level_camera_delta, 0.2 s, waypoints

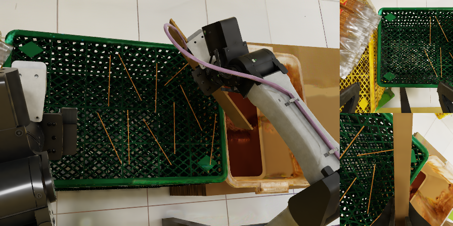R 309 712 294, 12 93 36, 74 -33 59, 6. L -67 541 112, -3 88 47, 100 0 6, 90. Camera 862, 28 93 24, 96 -29 0

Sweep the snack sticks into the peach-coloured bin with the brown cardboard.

R461495483487522516494
